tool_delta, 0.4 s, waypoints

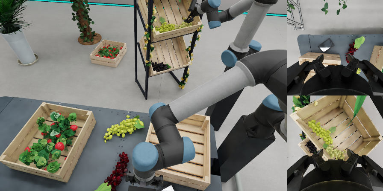R 343 610 1394, -40 61 68, 35 -58 73, 85. L 4 779 211, 0 100 0, -99 0 13, 85. Camera 1123, 0 74 67, 100 0 0

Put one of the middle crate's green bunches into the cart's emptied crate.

R505486609547506489500 L500500500500500500499
